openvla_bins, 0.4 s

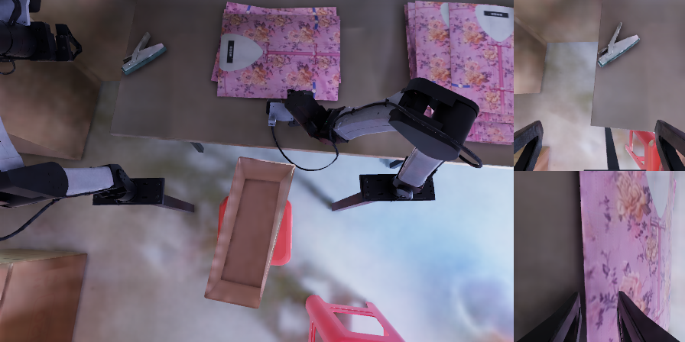R 102 -227 883, -29 -60 74, 2 -78 -63, 33. L -441 -268 618, 1 -28 96, 100 -1 -1, 98. Camera 849, -3 -20 -98

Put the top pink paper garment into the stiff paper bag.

129 115 131 128 128 127 84 128 128 128 128 128 128 255
